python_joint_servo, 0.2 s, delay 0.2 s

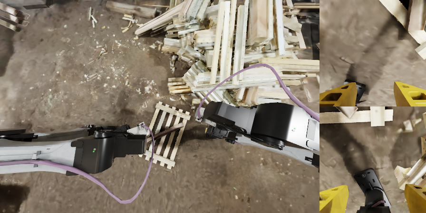R joints 68 72 71 -90 0 -2, 68 -234 180, -1 -1 -100, 94 -35 0, 61. L joints -90 87 74 -80 0 -25, -1 153 143, 0 5 -100, -91 -42 -2, 38. Camera 72 1 606, 16 1 -99, 1 -100 -1
right.servo_j([1.180, 1.256, 1.235, -1.566, 0.002, -0.032])
right.gripper.move(0.061)
left.servo_j([-1.577, 1.521, 1.296, -1.395, 0.002, -0.437])
left.gripper.move(0.038)

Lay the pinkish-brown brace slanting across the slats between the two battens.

right.gripper.move(0.062)
left.servo_j([-1.578, 1.436, 1.200, -1.355, 0.001, -0.447])
left.gripper.move(0.039)
